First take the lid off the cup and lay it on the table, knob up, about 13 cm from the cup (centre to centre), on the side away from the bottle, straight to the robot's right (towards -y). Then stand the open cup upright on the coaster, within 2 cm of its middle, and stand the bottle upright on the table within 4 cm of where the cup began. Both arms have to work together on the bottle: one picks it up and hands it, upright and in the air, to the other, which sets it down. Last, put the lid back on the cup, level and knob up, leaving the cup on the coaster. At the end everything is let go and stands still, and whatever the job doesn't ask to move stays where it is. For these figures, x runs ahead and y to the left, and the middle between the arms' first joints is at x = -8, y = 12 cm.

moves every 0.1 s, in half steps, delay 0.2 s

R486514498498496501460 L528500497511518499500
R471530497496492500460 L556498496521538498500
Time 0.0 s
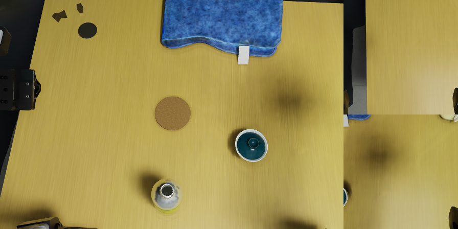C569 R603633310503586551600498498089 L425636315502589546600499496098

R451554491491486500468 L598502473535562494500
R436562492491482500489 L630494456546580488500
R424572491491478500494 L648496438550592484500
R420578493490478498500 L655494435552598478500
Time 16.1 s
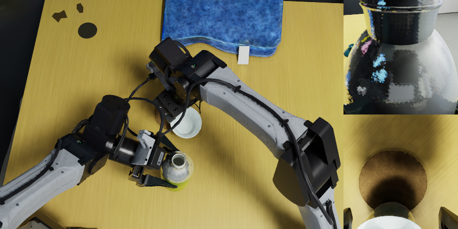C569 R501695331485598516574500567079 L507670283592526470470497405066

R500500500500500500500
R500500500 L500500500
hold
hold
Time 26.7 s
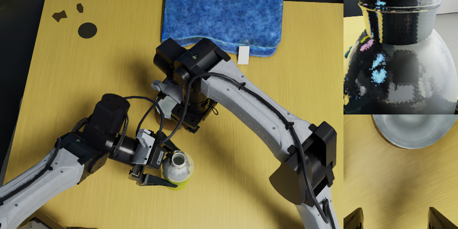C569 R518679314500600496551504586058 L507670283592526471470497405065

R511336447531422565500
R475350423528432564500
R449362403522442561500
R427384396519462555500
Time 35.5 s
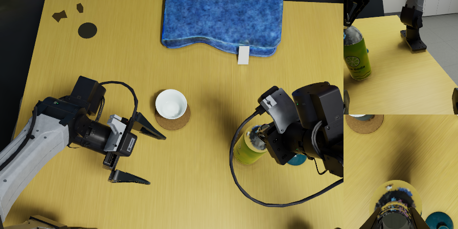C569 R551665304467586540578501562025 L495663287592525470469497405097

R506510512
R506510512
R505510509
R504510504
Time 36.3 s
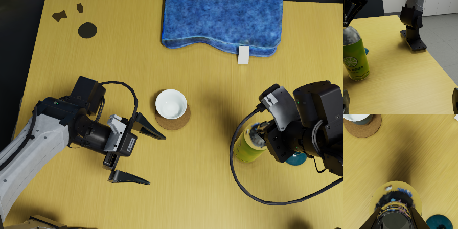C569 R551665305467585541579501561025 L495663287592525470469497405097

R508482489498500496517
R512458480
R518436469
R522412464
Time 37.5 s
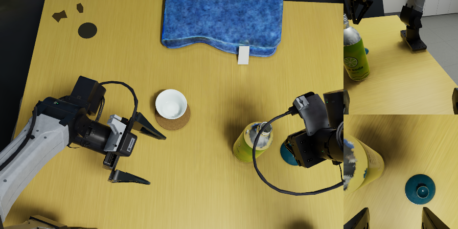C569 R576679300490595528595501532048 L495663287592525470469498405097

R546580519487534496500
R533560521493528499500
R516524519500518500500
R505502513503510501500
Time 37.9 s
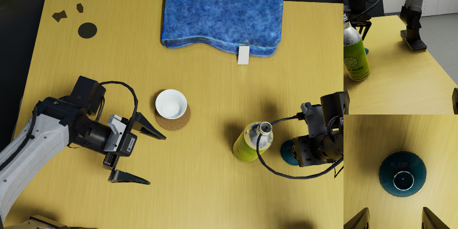C569 R584694300497598518599500515048 L495663287592525470469498405097

R497490508
R496490502
R497490499
R496490497
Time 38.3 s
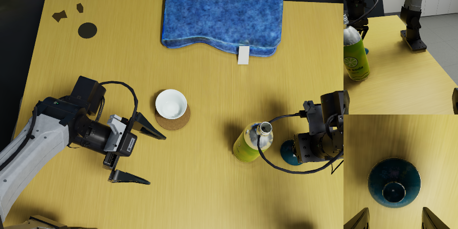C569 R585696302498598520599499511048 L495663287592525470469498405097

R496490497
R496490497
R497490499
R498490501
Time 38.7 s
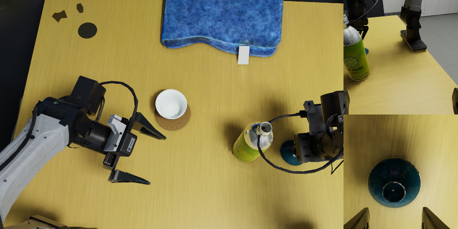C569 R585695302498598519599500510048 L495663287592525470469498405097

R499492503
R498496501
hold
hold
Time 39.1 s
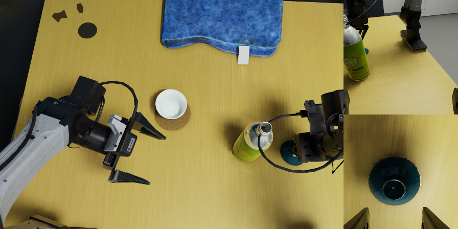C569 R585695302498598519599500510048 L495663287592525470469498405097

hold
R497520508
R496542513
R496556515
R496566509
R496554506
R496542506
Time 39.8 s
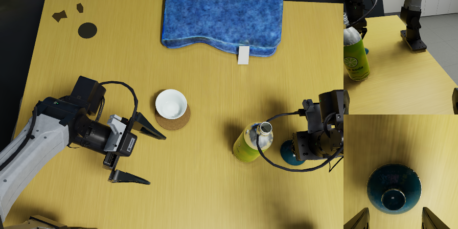C569 R585700304498598519600500510048 L495663287592525470469498405097

R496530504
R497524499
R497522495
R498520492
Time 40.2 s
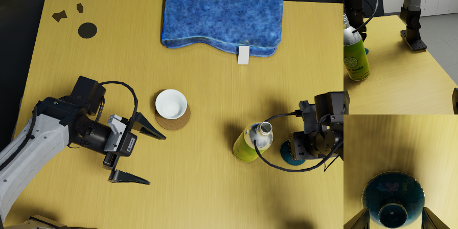C569 R585702305498598521600500510048 L495663287592525470469498405097

R497522490
R496522488
R497518490
R499510494
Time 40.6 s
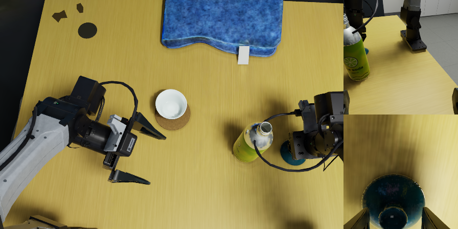C569 R585703305498598520600500510048 L495663287592525470469498405097

R500502500500500500471
R500502500500500500471
R500500500500500500484
R499500498500500500494
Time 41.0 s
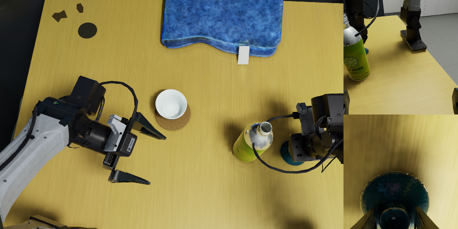C569 R585704305498598520599500510026 L495663287592525470469498405097

R499500498500500500494
R499500498500500500494
R499500498500500500504
R501502497
R501500497
R501500497
R499488498
R499476498
R501458497
R501442502
R491418527503494501500
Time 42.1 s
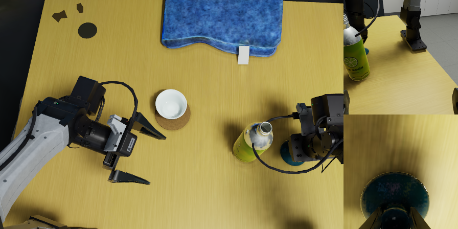C569 R585704303498598518599500510025 L495663287592525470469498405097

R482404549504486500500
R462408584503476501500
R448426605497468499500
R427448613495462498500
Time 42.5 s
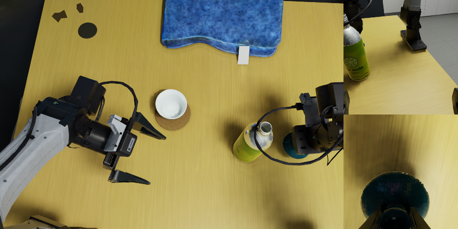C569 R581690314497598522599499516025 L495663287592525470469498405097

R415454610496460500500
R391460591496458500500
R378462577496456502500
R361476548496456500500
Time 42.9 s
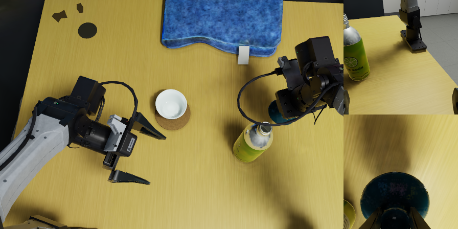C569 R569685331495598520595498532025 L495663287592525470469498405097

R353486525494458501500
R352496499494460501500
R350500486494460501500
R352506474496464500500
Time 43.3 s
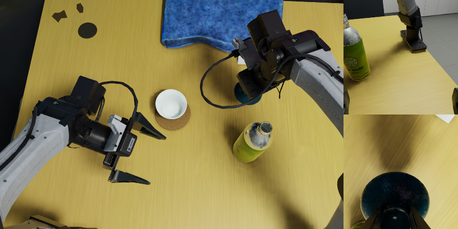C569 R544683339490598518585498553025 L495663287592525470469498405097

R352508469496468502500
R361510469496480502500
R371510471496492502500
R398506480
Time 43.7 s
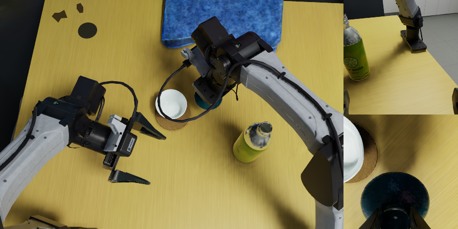C569 R518686334487598515572499569025 L495663287592525470469498405097

R425504484
R465500493496506497500
R491496500498506496500
R506496504498506496500
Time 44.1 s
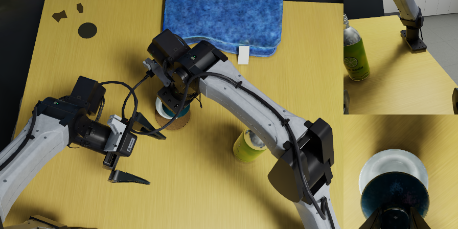C569 R501687330485598514570500571025 L495663287592525470469498405097

R508494507
R507494510
R505494511
R505498509
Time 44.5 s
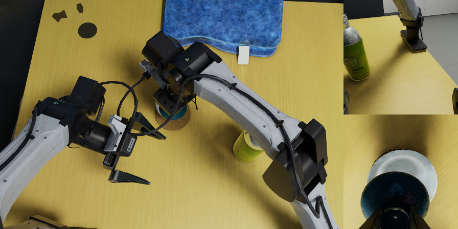C569 R501687329486598513571501570025 L495663287592525470469498405097

R505500506
R504502504
R504500504
R502500504
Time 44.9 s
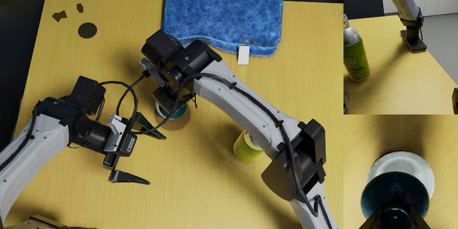C569 R502687330487598513572500570025 L495663287592525470469498405097

hold
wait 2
R493508508
R488516515
R487520518
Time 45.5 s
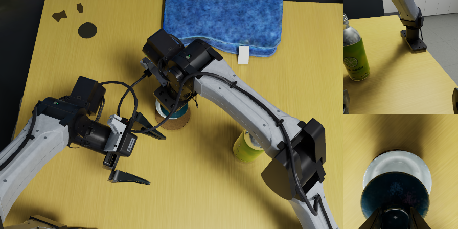C569 R501687331487598514572500570025 L495663287592525470469498405097

R493518513
R500516504
R501512502
R500512500
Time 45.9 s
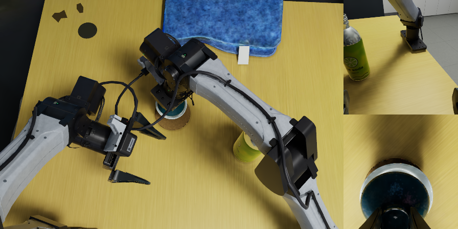C569 R500690333487598514572500569025 L495663287592525470469498405097

R499516498
R501516497
R499516498
R500514500
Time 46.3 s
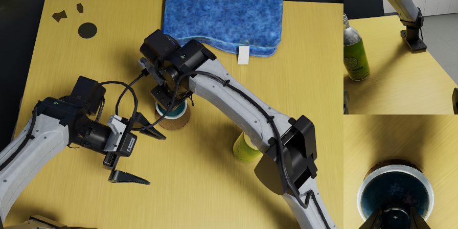C569 R500692332488598513572500569025 L495663287592525470469498405097

R500510500
R500510500
R500510500
R500510500
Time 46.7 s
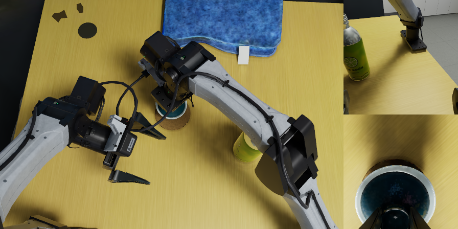C569 R500693333487598513572500569025 L495663287592525470469498405097

R500510500
R499510498
R499510498
R500508500
R500504500500498500527
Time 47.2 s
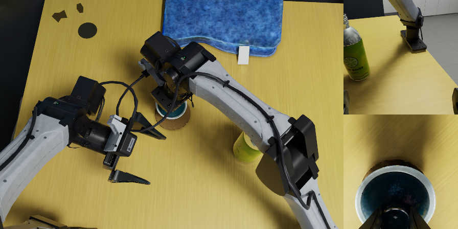C569 R500693333487598514572500569025 L495663287592525470469498405097

R500500500500498500527
R504482496500500500517
R505464493
R513430487505498506500
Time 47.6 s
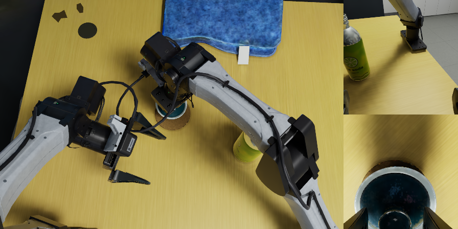C569 R500693333487598514572500569051 L495663287592525470469498405097

R517398480513498513500
R520382478515498517500
R514370484520498521500
R503400496518498518500
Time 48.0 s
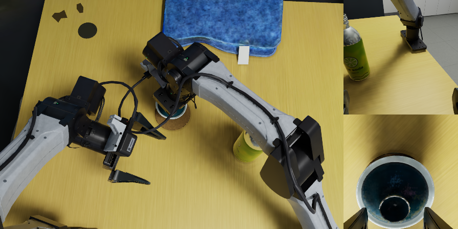C569 R503687330486598514572500569051 L495663287592525470469498405097

R501446497510498511500
R500478496504498504500
R502488495
R500484496
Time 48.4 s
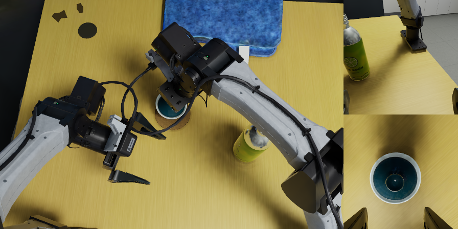C569 R503677330480596521572500569051 L495663287592525470469498405097

R499478498
R499478498
R499480498
R499482498
